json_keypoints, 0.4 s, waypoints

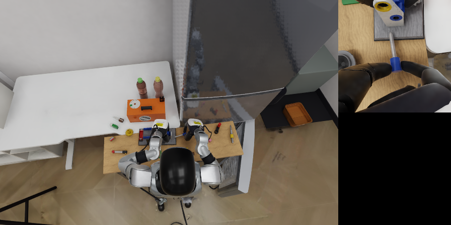R 293 -80 49, -9 46 -88, 99 -3 -12, 16, tips -19 109 183, -18 137 194, -18 101 111, -38 101 107, -57 105 101. L 296 27 54, -1 -38 -92, 100 -2 -1, 28, tips 10 102 189, 12 145 195, 12 102 112, 31 108 109, 50 113 101. Camera -112 24 1120, 46 -1 -89, -3 -100 -1
{"right": {"points": [304.7, -134.8, 154.7, 275.3, -79.2, 51.0, 311.4, -80.1, 46.6], "thumb": [-19.0, 109.2, 182.7], "index": [-18.4, 137.4, 193.7], "middle": [-18.4, 100.5, 111.1], "ring": [-37.5, 101.2, 107.2], "little": [-56.8, 105.5, 101.4]}, "left": {"points": [297.8, 73.0, 165.4, 320.5, 26.9, 54.3, 272.1, 27.7, 54.6], "thumb": [9.8, 101.7, 189.0], "index": [11.6, 144.6, 195.5], "middle": [12.3, 102.0, 112.1], "ring": [31.4, 108.0, 109.2], "little": [49.6, 113.1, 101.0]}}

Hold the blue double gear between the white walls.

{"right": {"points": [304.6, -134.9, 154.9, 283.4, -79.4, 50.1, 303.3, -79.9, 47.7], "thumb": [-18.9, 108.6, 183.1], "index": [-18.3, 136.7, 193.3], "ring": [-37.6, 101.2, 107.3]}, "left": {"points": [294.0, 74.1, 161.4, 305.4, 27.4, 51.0, 285.4, 27.6, 50.6], "thumb": [9.8, 101.6, 189.0], "index": [11.6, 144.1, 195.3]}}
